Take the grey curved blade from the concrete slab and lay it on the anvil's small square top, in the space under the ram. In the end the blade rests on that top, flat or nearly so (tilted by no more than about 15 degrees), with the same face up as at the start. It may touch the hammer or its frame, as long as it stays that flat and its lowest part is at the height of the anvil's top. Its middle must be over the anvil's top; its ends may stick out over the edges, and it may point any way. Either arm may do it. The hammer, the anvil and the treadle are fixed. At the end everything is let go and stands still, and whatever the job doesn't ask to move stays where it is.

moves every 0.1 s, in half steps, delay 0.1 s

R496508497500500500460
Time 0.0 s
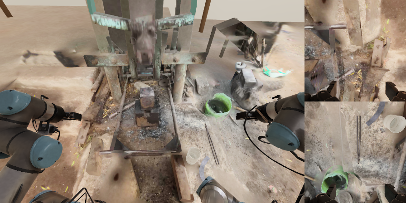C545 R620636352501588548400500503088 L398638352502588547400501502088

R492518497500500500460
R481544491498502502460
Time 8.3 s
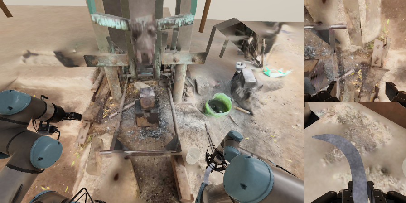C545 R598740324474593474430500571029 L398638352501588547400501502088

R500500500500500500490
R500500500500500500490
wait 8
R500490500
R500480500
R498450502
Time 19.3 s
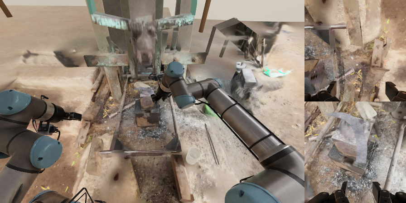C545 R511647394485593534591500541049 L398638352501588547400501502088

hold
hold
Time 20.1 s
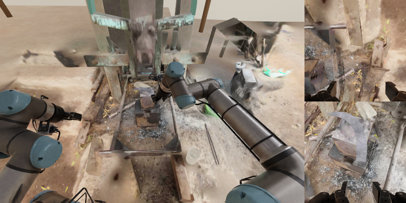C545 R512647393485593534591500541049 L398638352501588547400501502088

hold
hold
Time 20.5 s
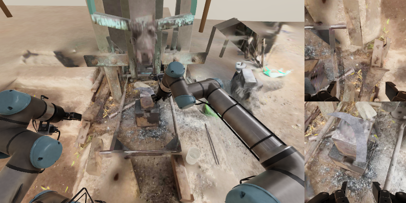C545 R512647393485593534591500541049 L398638352501588547400501502088

hold
hold
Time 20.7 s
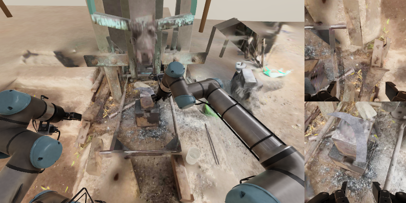C545 R512647393485593534591500541049 L398638352501588547400501502088

done
